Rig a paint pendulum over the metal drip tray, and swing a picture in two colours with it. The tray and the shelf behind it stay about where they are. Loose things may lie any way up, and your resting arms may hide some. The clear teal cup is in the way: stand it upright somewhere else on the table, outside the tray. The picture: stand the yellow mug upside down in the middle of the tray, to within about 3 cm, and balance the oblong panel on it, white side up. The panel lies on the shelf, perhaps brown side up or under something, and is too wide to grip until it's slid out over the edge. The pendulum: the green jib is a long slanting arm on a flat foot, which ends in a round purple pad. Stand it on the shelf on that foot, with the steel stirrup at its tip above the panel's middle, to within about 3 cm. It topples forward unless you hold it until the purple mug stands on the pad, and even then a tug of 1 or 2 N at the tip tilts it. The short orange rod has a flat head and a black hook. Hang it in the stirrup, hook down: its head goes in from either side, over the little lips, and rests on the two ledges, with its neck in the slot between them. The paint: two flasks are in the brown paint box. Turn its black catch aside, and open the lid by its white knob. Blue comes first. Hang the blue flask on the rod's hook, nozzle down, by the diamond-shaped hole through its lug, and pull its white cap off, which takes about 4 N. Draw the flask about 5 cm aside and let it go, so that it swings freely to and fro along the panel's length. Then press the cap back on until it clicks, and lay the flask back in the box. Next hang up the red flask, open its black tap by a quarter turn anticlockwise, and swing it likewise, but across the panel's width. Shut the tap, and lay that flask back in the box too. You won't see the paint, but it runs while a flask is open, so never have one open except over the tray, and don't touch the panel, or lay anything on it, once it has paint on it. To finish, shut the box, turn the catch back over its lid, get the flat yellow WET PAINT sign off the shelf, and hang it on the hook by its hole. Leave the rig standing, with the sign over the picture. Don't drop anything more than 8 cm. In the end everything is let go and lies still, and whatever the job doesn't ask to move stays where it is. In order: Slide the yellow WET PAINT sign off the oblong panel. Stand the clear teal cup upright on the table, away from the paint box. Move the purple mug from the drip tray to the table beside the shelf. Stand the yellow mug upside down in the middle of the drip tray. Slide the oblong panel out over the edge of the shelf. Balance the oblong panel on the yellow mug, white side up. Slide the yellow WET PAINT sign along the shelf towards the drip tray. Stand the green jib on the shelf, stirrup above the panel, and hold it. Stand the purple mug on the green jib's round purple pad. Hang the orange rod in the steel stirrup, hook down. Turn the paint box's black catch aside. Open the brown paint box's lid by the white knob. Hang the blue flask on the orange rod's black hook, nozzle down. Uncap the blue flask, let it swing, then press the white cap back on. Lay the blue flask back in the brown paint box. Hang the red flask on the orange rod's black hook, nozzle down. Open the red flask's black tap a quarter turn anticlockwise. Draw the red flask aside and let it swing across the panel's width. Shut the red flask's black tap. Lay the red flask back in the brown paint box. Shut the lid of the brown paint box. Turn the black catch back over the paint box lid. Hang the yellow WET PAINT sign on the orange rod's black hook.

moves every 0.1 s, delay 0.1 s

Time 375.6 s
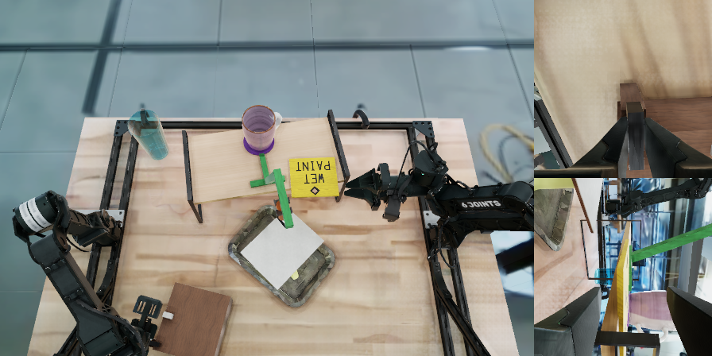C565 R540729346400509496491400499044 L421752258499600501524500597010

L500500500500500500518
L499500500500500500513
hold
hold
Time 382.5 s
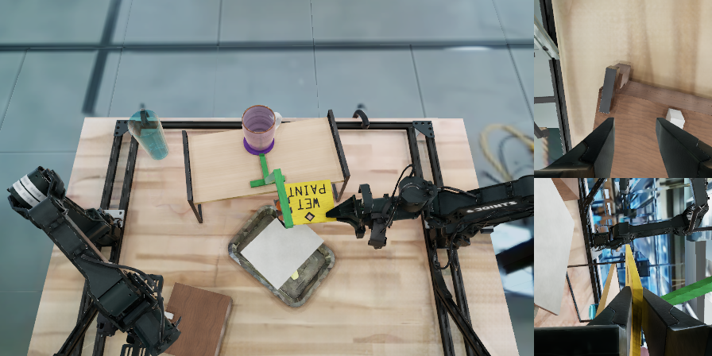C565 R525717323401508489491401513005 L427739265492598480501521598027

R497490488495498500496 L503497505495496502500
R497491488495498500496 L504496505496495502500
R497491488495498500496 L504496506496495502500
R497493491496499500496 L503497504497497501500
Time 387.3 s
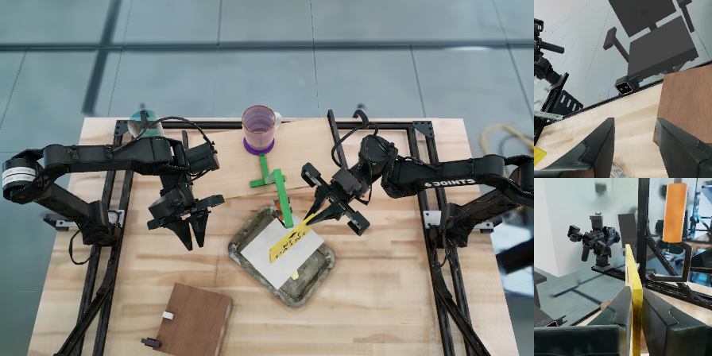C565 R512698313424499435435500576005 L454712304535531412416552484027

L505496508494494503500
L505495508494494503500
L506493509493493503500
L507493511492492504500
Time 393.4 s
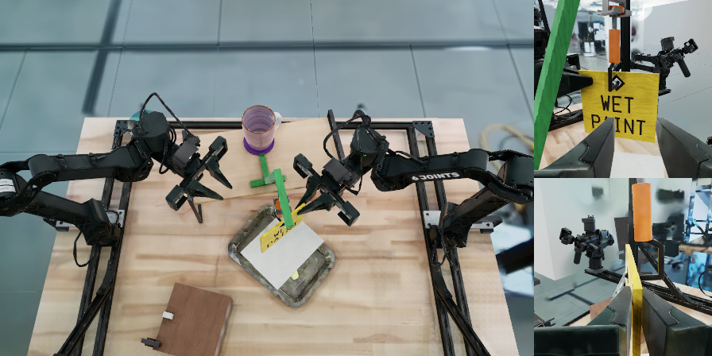C565 R507698319423497436436500577005 L471696328583500444444499417027

hold
R499501501
R500502500
R500503500
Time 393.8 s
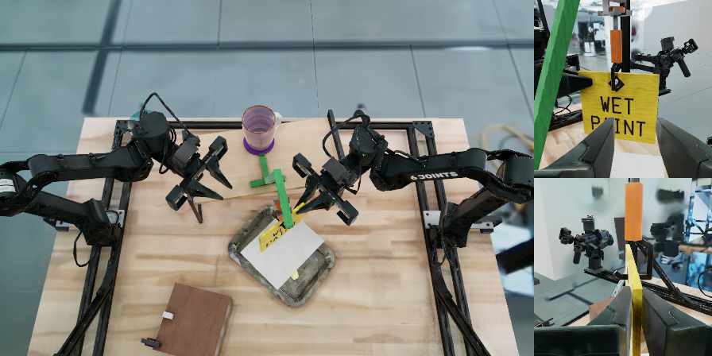C565 R507699319423497436436500577005 L471696328583500444444499417027

R499504500
R499503500
hold
hold
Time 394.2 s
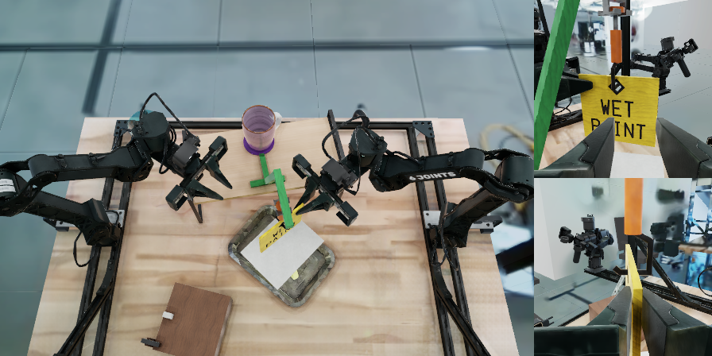C565 R506700319423497436436500577005 L471696328583500444444499417027

hold
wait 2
R500501501500500500536
R500501500500500500536
R500500500500500500528
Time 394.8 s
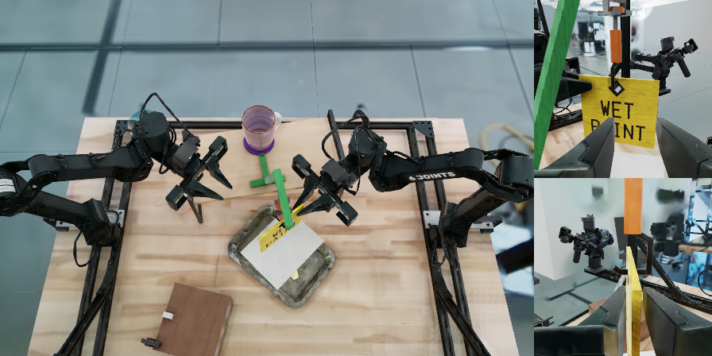C565 R506700319423497436436500577030 L471696328583500444444499417027

R500500500500500500509
hold
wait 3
R503500503
R507501505
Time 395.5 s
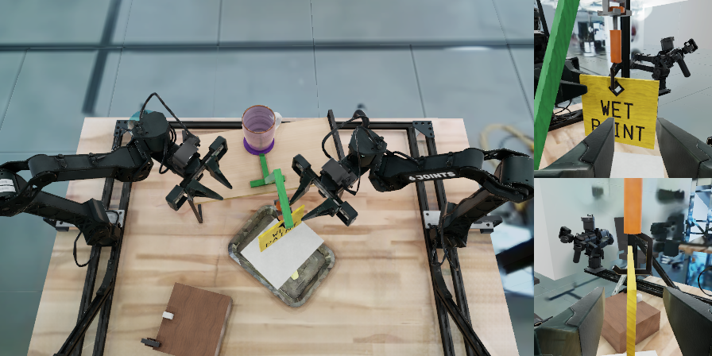C565 R507700319423497436436500577039 L471696328583500444444499417027

R510501508
R511500509
R511501509
R509500507
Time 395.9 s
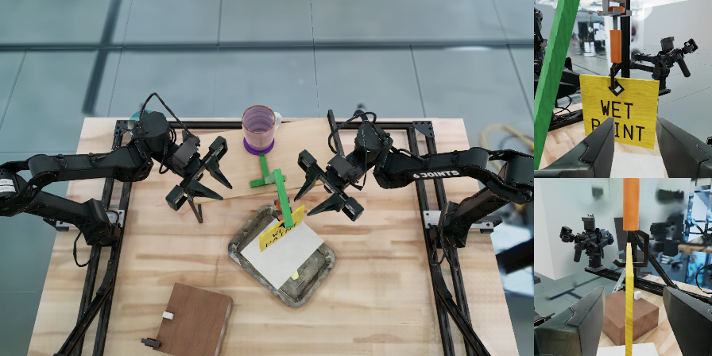C565 R511700323423497436436500577039 L471696328583500444444499417027

R509500508
R510500508
R511500508
R510501507
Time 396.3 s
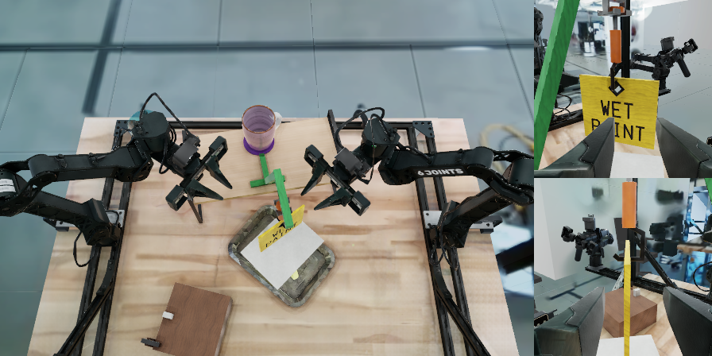C565 R514700326423497436436500577039 L471696328583500444444499417027

R509500507
R507500506
R505500504
R505500504
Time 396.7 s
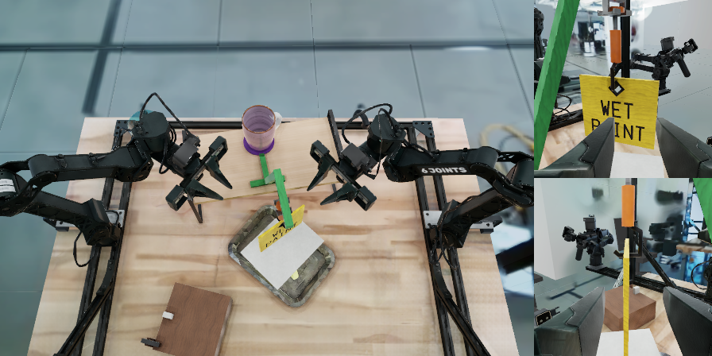C565 R518700328423497436436500577039 L471696328583500444444499417027

R505500504
R506500504
R505500504
R504500503501500499500
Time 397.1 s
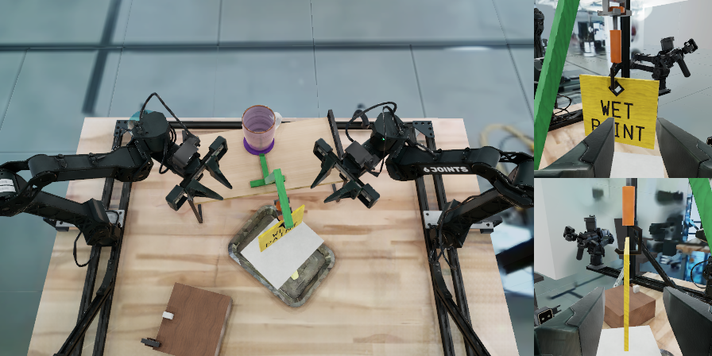C565 R520701330423497436436500577039 L471696328583500444444499417027

R504500503
R504500503
R503499503
R503500503
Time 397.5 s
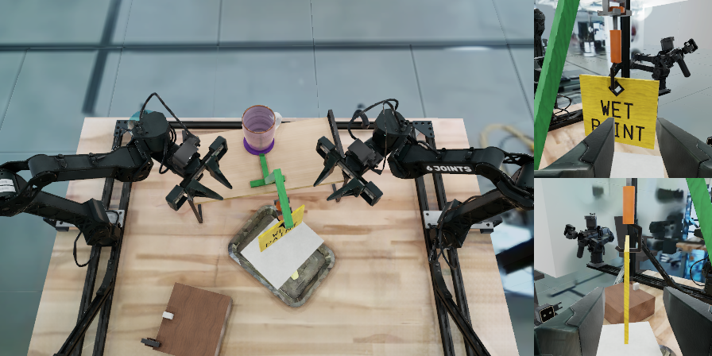C565 R521701331423498436436500577039 L471696328583500444444499417027

R503500502
R503500502
R503500503
R504499503
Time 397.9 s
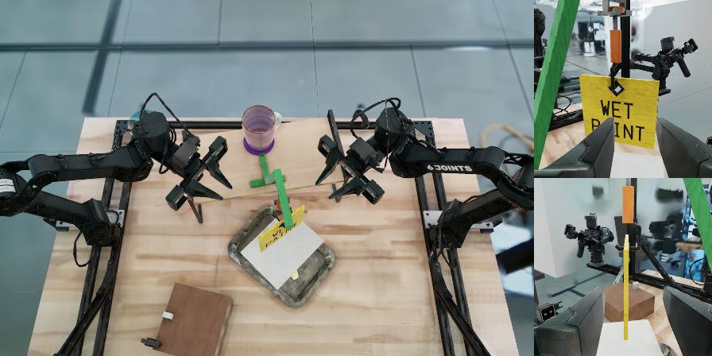C565 R522701332423498436436500577039 L471696328583500444444499417027

R504500503
R503500502
R503500502
R502500501
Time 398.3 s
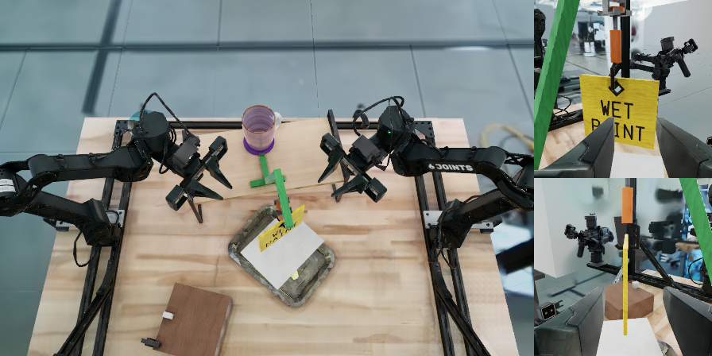C565 R524701333423498436436500577039 L471696328583500444444499417027

hold
hold
hold
hold
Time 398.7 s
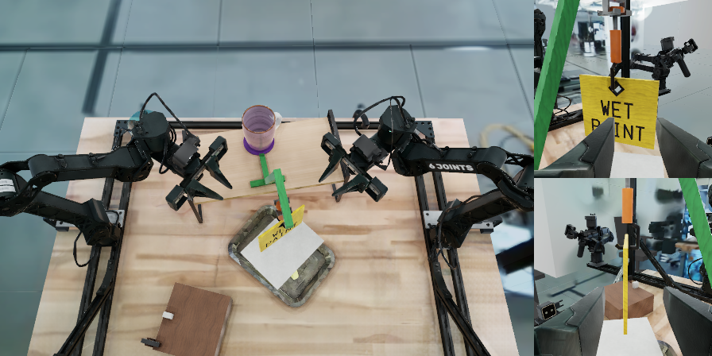C565 R524701333423498436436500577039 L471696328583500444444499417027

hold
hold
hold
hold
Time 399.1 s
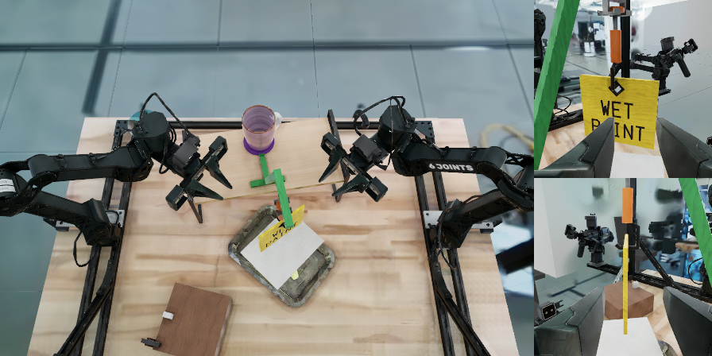C565 R524701333423498436436500577039 L471696328583500444444499417027

hold
hold
hold
hold
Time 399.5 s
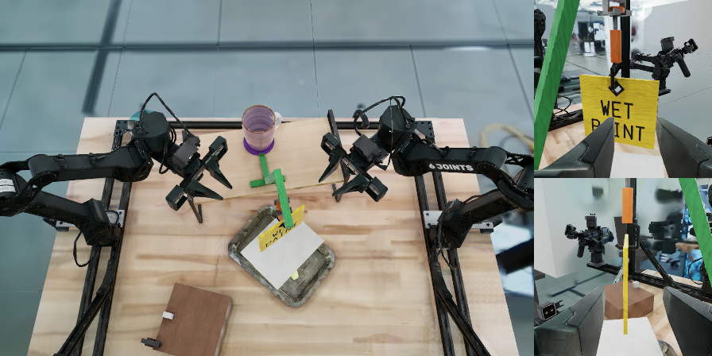C565 R524701333423498436436500577039 L471696328583500444444499417027

hold
hold
hold
hold
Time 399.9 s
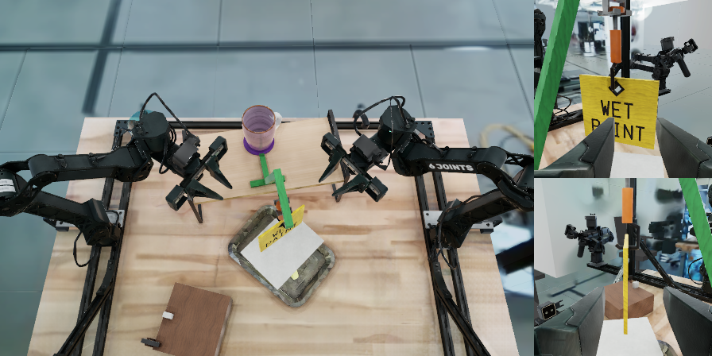C565 R524701333423498436436500577039 L471696328583500444444499417027

done
